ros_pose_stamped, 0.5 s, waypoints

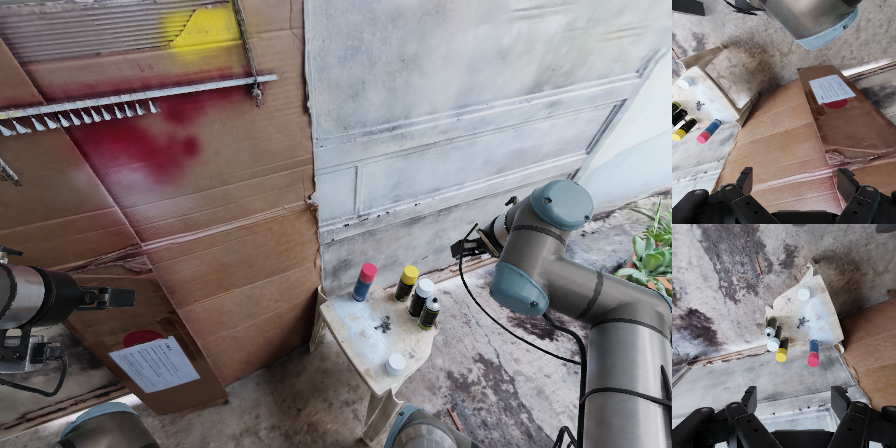R 423 -342 768, 42 1 -91, -8 100 -3, 78. L 259 375 865, 48 2 -88, -2 100 2, 88. Camera -40 -14 1371, 68 -1 -73, -2 -100 0
right_pose: {position: {x: 0.4229, y: -0.3417, z: 0.7683}, orientation: {x: -0.042, y: 0.976, z: -0.004, w: 0.214}}
right_gripper: {position: 0.0781}
left_pose: {position: {x: 0.2595, y: 0.3745, z: 0.8651}, orientation: {x: -0.008, y: 0.969, z: 0.010, w: 0.248}}
left_gripper: {position: 0.0876}

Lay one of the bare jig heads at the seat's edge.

right_pose: {position: {x: 0.5036, y: -0.3032, z: 0.5683}, orientation: {x: -0.094, y: 0.986, z: -0.002, w: 0.137}}
right_gripper: {position: 0.0496}
